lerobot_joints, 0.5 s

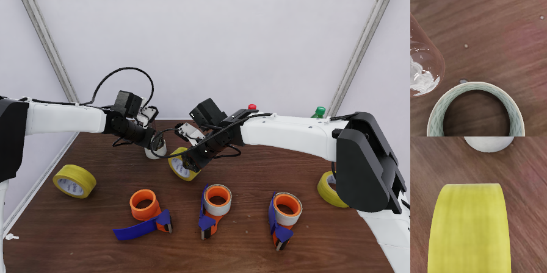R joints 47 134 115 -35 -5 -5, 393 46 91, 34 48 -81, 81 -59 -1, 65. L joints -21 121 87 -16 2 2, 508 203 75, 58 -26 -77, -41 -91 0, 92. Camera -80 6 575, 77 0 -63, 0 -100 0
{"right_j1.pos": 47.4, "right_j2.pos": 134.1, "right_j3.pos": 114.8, "right_j4.pos": -34.7, "right_j5.pos": -4.5, "right_j6.pos": -4.8, "right_grip.pos": 70, "left_j1.pos": -20.8, "left_j2.pos": 121.3, "left_j3.pos": 86.7, "left_j4.pos": -16.2, "left_j5.pos": 2.1, "left_j6.pos": 2.5, "left_grip.pos": 99}

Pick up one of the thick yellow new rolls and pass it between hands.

{"right_j1.pos": 47.8, "right_j2.pos": 134.6, "right_j3.pos": 114.8, "right_j4.pos": -33.2, "right_j5.pos": -4.0, "right_j6.pos": -4.3, "right_grip.pos": 71, "left_j1.pos": -20.8, "left_j2.pos": 120.3, "left_j3.pos": 86.6, "left_j4.pos": -17.9, "left_j5.pos": 2.2, "left_j6.pos": 2.5, "left_grip.pos": 100}
